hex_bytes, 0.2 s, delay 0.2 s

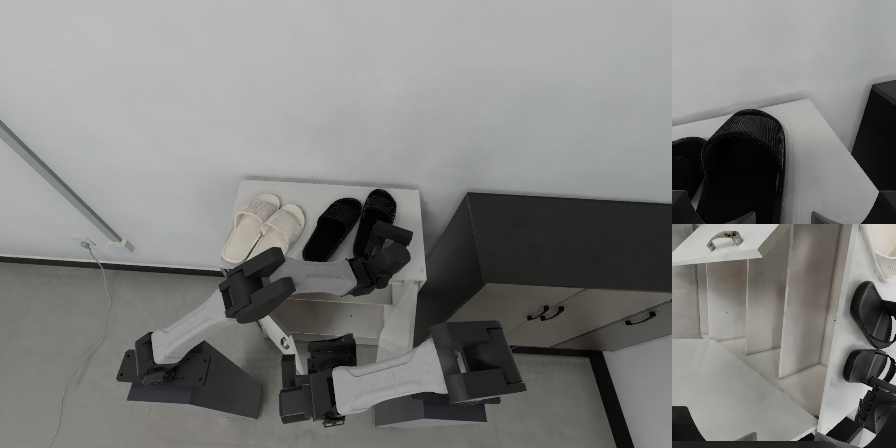R 53 818 171, -2 75 67, -4 -67 74, 49. L 166 862 470, 30 32 90, 94 5 -33, 47. Camera 908, 2 85 52, 100 -2 0

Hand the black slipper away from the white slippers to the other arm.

8008008008008008005A080180A7FB8008008005B6
